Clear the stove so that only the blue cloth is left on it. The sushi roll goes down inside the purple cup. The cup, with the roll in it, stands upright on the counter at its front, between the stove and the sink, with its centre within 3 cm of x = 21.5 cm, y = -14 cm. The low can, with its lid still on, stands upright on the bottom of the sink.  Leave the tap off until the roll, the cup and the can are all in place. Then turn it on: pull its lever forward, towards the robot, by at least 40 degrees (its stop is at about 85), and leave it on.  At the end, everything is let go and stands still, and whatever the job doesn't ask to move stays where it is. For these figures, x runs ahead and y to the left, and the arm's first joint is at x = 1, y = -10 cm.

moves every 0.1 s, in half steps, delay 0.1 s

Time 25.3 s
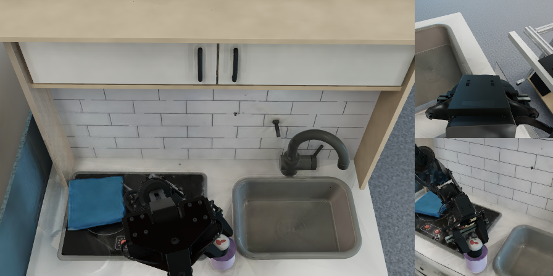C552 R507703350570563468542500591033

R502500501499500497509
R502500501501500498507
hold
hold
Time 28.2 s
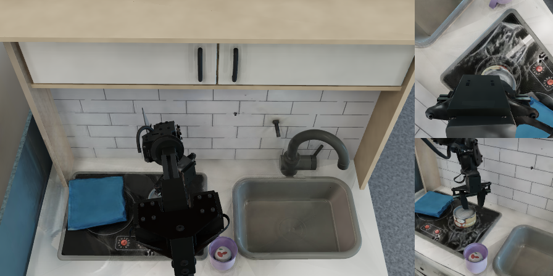C552 R486704379506600497569499572028

R495502513505502508500
R496506511506502506500
R496508511505500508500
R494510510503502506500
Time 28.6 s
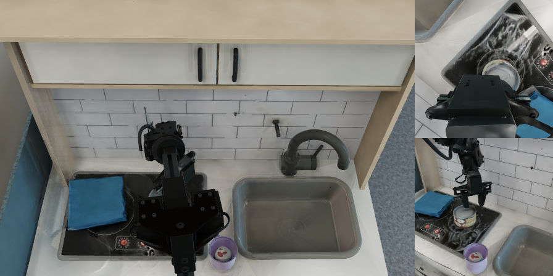C552 R485705380502600500570498571028

R498506508
R500502504
R498498503
R498498503
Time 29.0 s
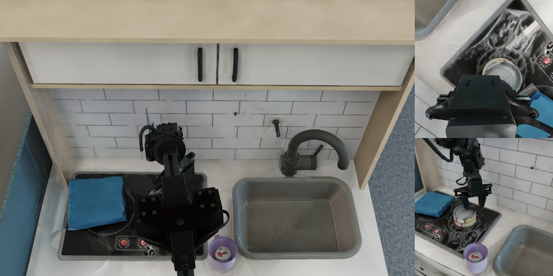C552 R485706381502600500570499571028

R498498503
R500498504
hold
hold
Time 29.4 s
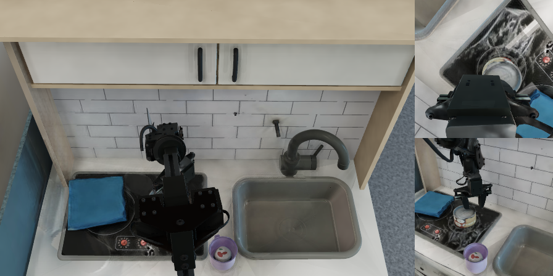C552 R485706381501600500571499571028

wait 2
R497512501
R497526498
R498534496
R498534496
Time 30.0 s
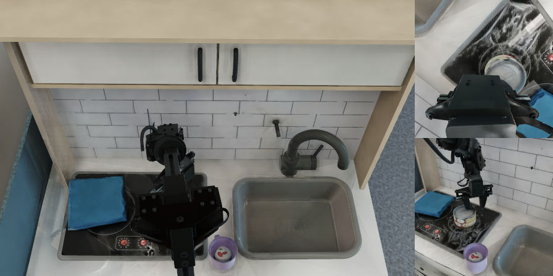C552 R485709383500600503571498571028

R500524493497500501472
R498510492497500501472
R501510491496498500487
R501510491497498498494
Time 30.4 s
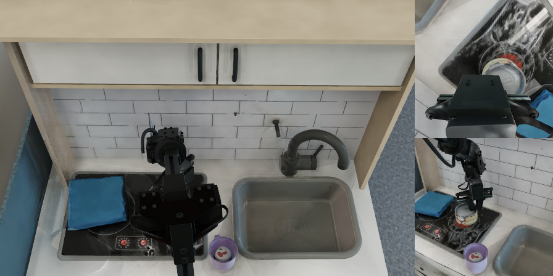C552 R485710383499600504571498570007

R501510491497498498494
R501510491496498500494
R501490491
R501470491
R500456496
R500444500
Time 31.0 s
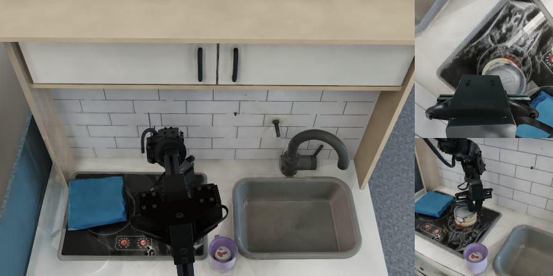C552 R485709381500600499571501571007

R499454506
R498470508507500500494
R500480507
R500482507
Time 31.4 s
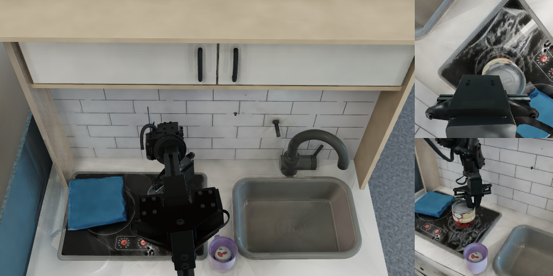C552 R485706381500600499571501571007

R499482506
R499482506
R501488505
R501492503
R499496502
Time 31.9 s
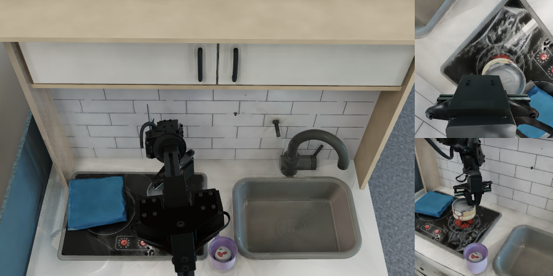C552 R485704381500600501571500571007

hold
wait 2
R509488485500504500494
R519478467500508500494
R541476462500514500494
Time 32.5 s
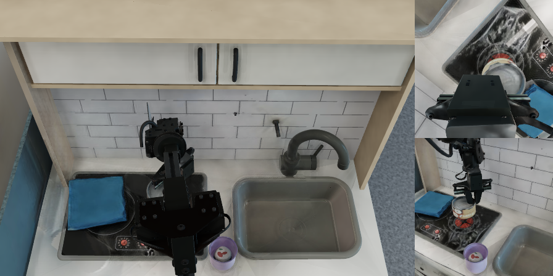C552 R486701380499600503571499570007

R561484460498518499494
R567488465498518499494
R571494475499518502494
R575500479499516502494
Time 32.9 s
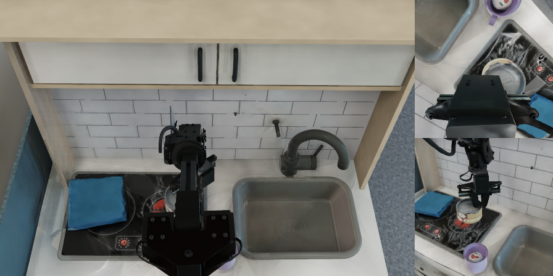C552 R498698374500600503579498562007

R581504481498516499494
R552504487498512499494
R550506486497512501494
R564506487499512502494
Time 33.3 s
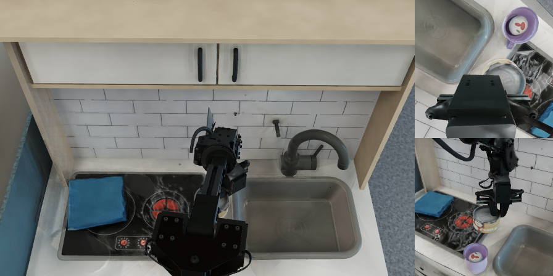C552 R509697372500600502583498555007

R576506485497516501494
R551508488497512501494
R549516492499512502494
R563526496499514502494
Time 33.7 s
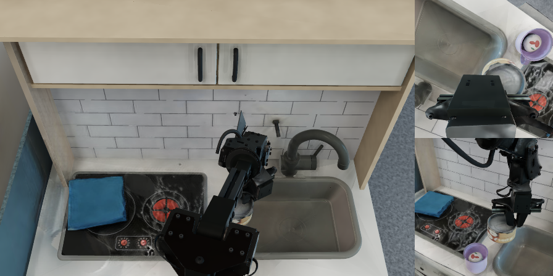C552 R520698369501600501587499549007

R572532496499518502494
R548524498500512500494
R539534505500510500494
R544550512502512501494
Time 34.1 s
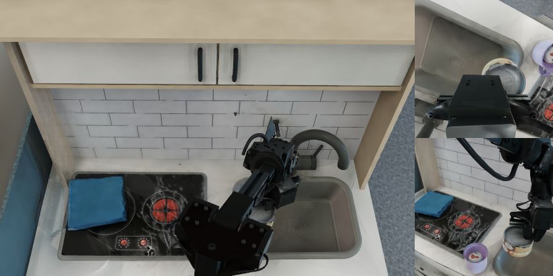C552 R531702369501600501592499540007

R547564511499514502494
R533542503499510502494
R526546506500510500494
R529554515503512499494
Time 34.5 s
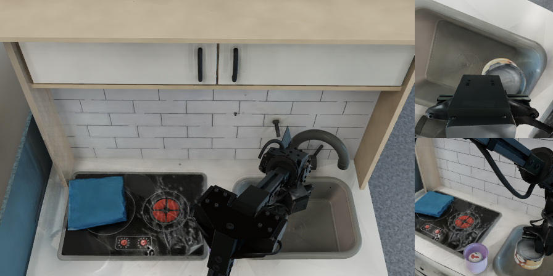C552 R538711370501600501594499535007

R529558510499512502494
R523548504499512502494
R516540505500508500494
R510536503
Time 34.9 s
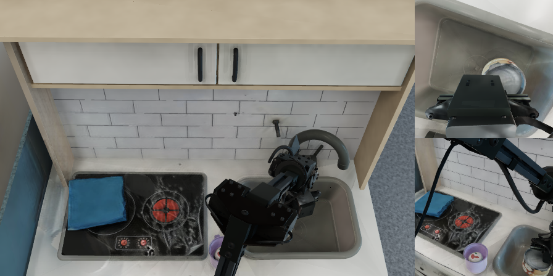C552 R542719372501600500595499530007

R508534502500506500494
R508528502
R505520503
R503518502
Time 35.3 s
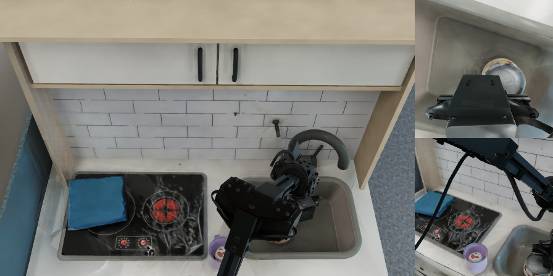C552 R543724372500600500596500529007

R502520501
R502522501
R501522498
R501518498
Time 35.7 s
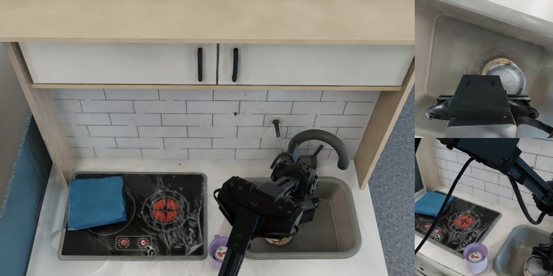C552 R543726373501600500596499529007

R501514498502504501514
R502510501502502501514
R501508498499502502510
R501508498
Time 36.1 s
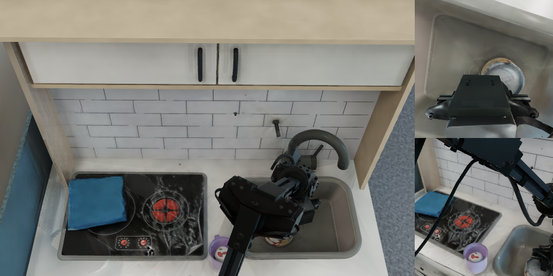C552 R543727373501600500596499528020

R501508498
R500508500
R500504500
R501504498
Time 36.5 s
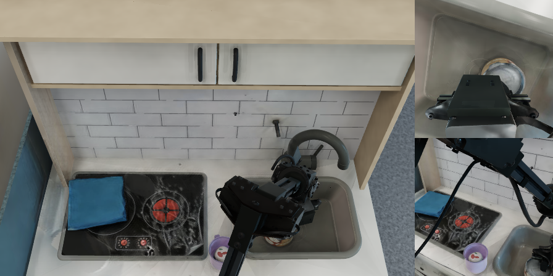C552 R543727373500600500596500528020

R499504497
hold
R500480500
R499458502502500501500
R501452514517504503500
R500454528532508505500
R501466531535508507500
R502474529535510507500
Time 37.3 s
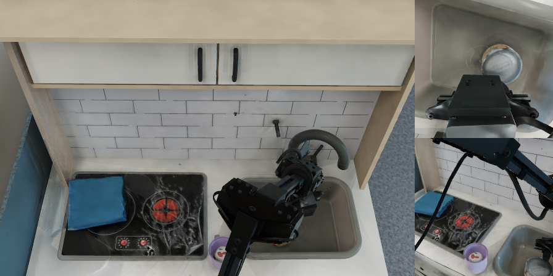C552 R543720378495598518598501521020

R502478524533510508500
R502478524533510508500
R502478524534510509500
R503480523533510508500
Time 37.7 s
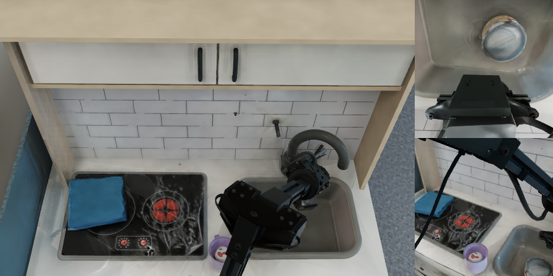C552 R543717383489590542599505514020

R507480520534510506505
R506480517534510506505
R508480514533510508500
R511480513533510508500
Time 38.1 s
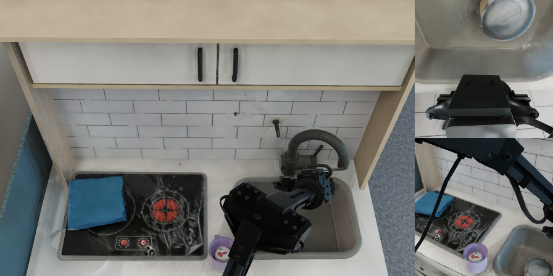C552 R544714388488575565599508509024

R513482510532510509500
R510484506532510509500
R511486502532510512500
R513490498532508512500
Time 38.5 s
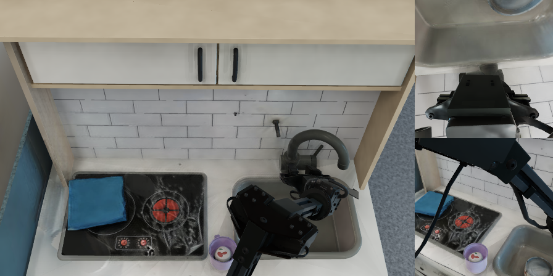C552 R547709391490556582599513503024

R517490494532508509500
R517488491531510511500
R516488489532510512500
R519488488533508510500
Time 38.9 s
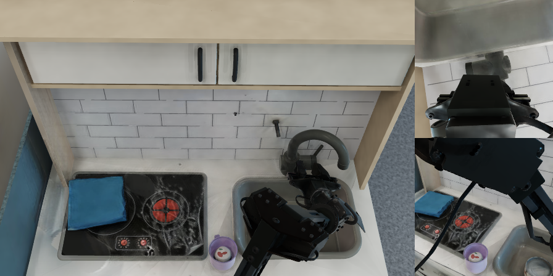C552 R551707390493533594598521500024

R523492485532510509500
R523490488532510509500
R517492507530508508500
R515492525528508507500
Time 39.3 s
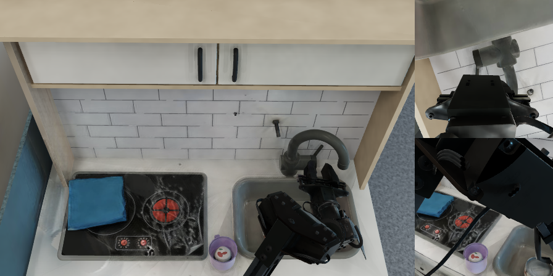C552 R555706388499511599596529498024

R506496541517502503500
R496496546505498499500
R489496542
R491498532
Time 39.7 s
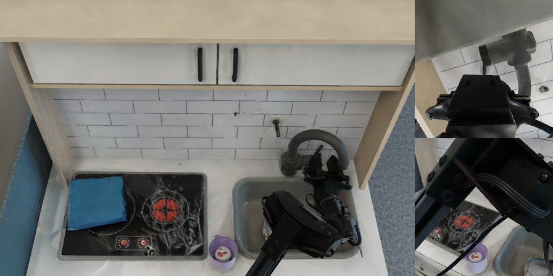C552 R557705395501503600595530498024

R494500526
R493498524
R492496521
R493496519
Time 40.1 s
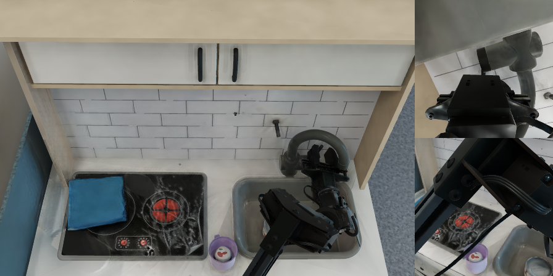C552 R557705399501503600595530498024

R495496520
R495498520
R495498516
R494496510
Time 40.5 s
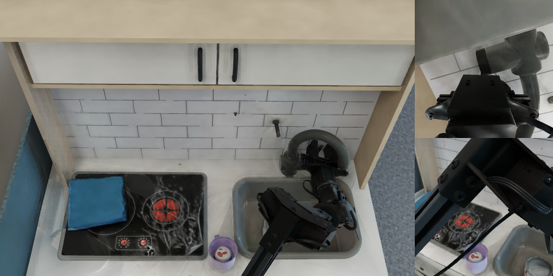C552 R557705402501503600595530498024

R496496507
R495496504
R495496504
R495496504
R495496504
R496496502
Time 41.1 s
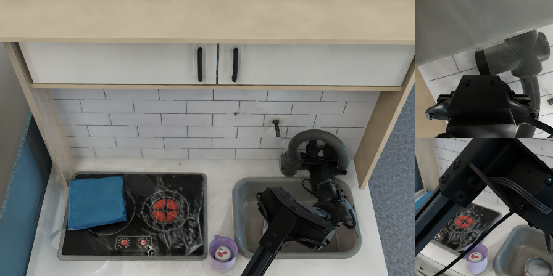C552 R557706403500503600595530499024

hold
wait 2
R500500500500500500495
R500500500501500498495
R500498500502500501492
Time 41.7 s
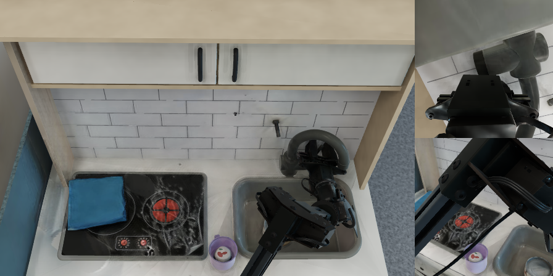C552 R557706403501503600595530499020

R499500502500500500492
R499500502501500498492
R500500500500500500494
R497498501501498498495
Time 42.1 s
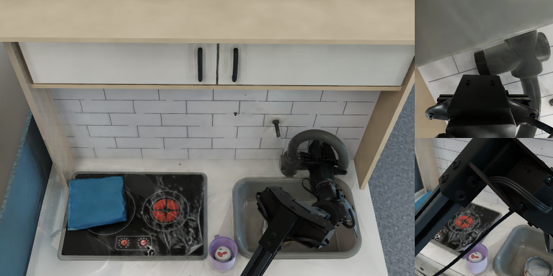C552 R557706403502503600595531497009

R497498501501498498495
R497500501500498500495
R497498501501498498495
R499498502501500498495
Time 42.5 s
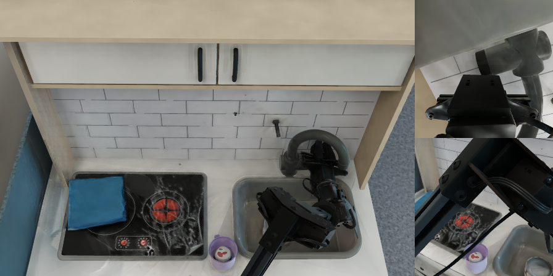C552 R557706402502503600595532497007

R498496487501500498506
R499494474
R500494465
R499496455
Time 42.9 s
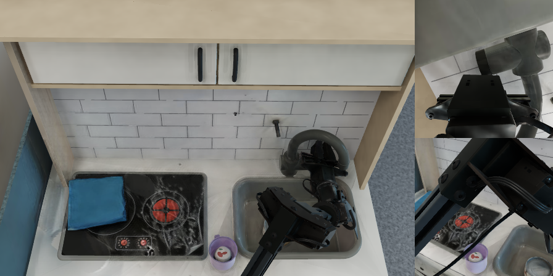C552 R557705401502503600595532497007

R497504454
R496510456
R495510469
R496516472
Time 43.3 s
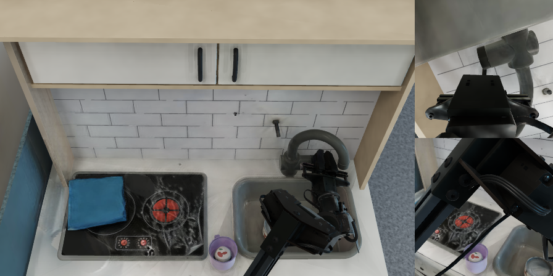C552 R557705395503501600595532497008

R494522471
R495524469
R495520476
R497520477
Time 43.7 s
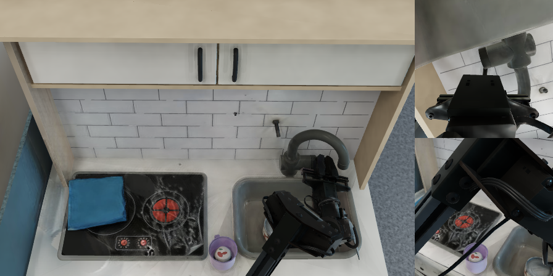C552 R557706393502500600595530498007

R494526478
R495528476
R495532476495498501500
R494534478494498503500
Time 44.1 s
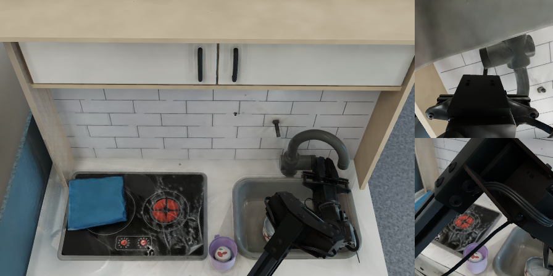C552 R557707392502498600596529499007

R495530481492498505514
R495528481492500505513
R498520487496502507508
R502510492
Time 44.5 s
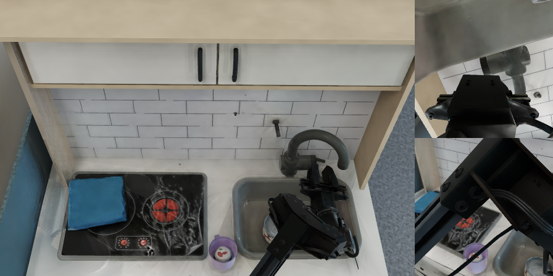C552 R556710391500501600596529500020

R503510490
R502510489
R502508492
R502508492
R503506495
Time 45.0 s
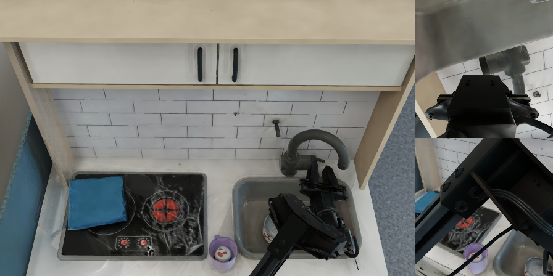C552 R556710390500501600596529500020

R500506496
R503506495
R502506497
R501504498
R501504498
R497490482498500499509
R493476468500500500509
R475450467501502498518
R465428470502504497515
R457426486503500495514
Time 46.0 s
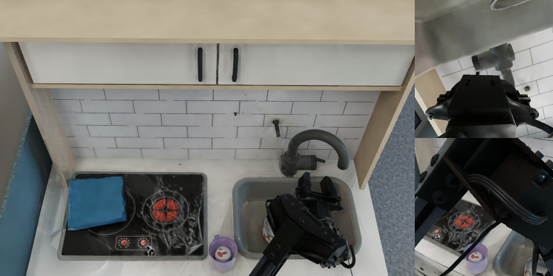C552 R551708381501506600594535497041

R464424502508498491508
R475450511507496492500
R487472513504496493500
R496480514504498493500
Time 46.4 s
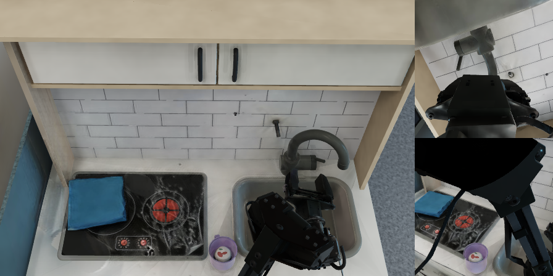C552 R547700380501504600594533498049

R497482512503498495500
R496482511505498496500
R495480513506498494500
R498486511503498495500
R500490507
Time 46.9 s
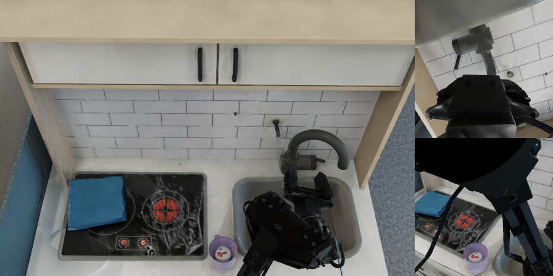C552 R546699381500503600595532499049

R501494503
R499494502
hold
hold
